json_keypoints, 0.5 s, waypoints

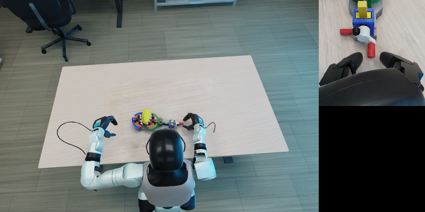R 330 -130 42, 13 72 -68, 98 -18 0, 30, tips -11 63 126, -11 100 124, -47 42 56. L 261 272 174, -3 -49 -87, 100 -7 0, 48, tips 13 51 127, 14 108 132, 46 40 54. Camera -112 27 1105, 47 -1 -88, -5 -100 -2
{"right": {"points": [314.9, -216.4, 123.3, 305.4, -125.5, 41.7, 354.4, -134.2, 41.5], "thumb": [-11.5, 62.5, 126.5], "index": [-11.0, 100.2, 124.4], "middle": [-46.9, 42.4, 55.5]}, "left": {"points": [264.8, 331.1, 277.9, 294.8, 269.4, 173.8, 227.0, 274.2, 173.6], "thumb": [13.0, 51.4, 127.4], "index": [14.3, 108.2, 131.6], "middle": [45.8, 39.6, 54.2]}}

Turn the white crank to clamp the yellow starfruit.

{"right": {"points": [317.7, -199.5, 106.6, 304.4, -107.5, 25.6, 359.8, -117.4, 24.9], "thumb": [-11.4, 63.1, 126.4], "index": [-10.9, 99.7, 124.3]}, "left": {"points": [264.7, 331.2, 277.8, 297.3, 269.3, 173.7, 224.5, 274.4, 173.5], "thumb": [12.8, 52.0, 127.4], "index": [14.1, 107.4, 131.5]}}
